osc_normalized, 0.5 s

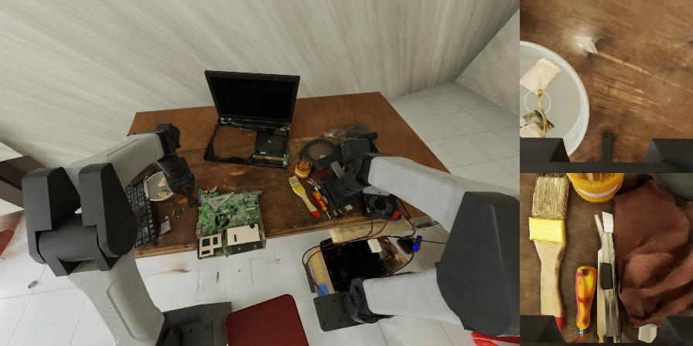R 260 -282 24, 24 6 -97, 28 -96 1, 33. L 405 203 17, 16 7 -98, 35 -94 -1, 26. Camera 55 3 587, 56 -9 -82, -17 -99 -1

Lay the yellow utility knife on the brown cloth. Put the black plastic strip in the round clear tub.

[0.000, -0.001, -0.004, 0.000, 0.000, 0.000, 0.11, 0.001, 0.001, -0.003, -0.003, 0.000, 0.001, 0.29]
